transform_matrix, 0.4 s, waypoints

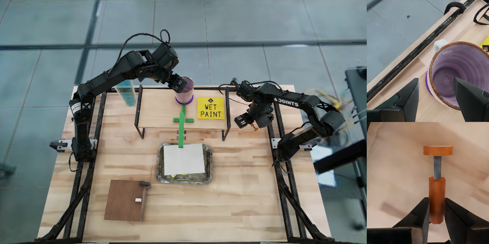R 163 -323 49, -5 -3 -100, -48 88 0, 14. L 250 39 280, 41 -42 -81, -69 -72 3, 34. Camera -300 -7 1038, 42 1 -91, 0 -100 -1
right matrix: -0.877 -0.477 -0.053 0.163 -0.476 0.879 -0.027 -0.323 0.059 0.001 -0.998 0.049; gripper: 0.014
left matrix: 0.599 -0.691 0.406 0.250 -0.546 -0.723 -0.424 0.039 0.586 0.032 -0.810 0.280; gripper: 0.034

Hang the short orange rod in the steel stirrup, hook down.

right matrix: -0.917 -0.398 -0.017 0.164 -0.398 0.917 0.005 -0.318 0.013 0.011 -1.000 0.058; gripper: 0.000
left matrix: 0.602 -0.689 0.403 0.250 -0.550 -0.724 -0.417 0.039 0.579 0.030 -0.815 0.280; gripper: 0.035
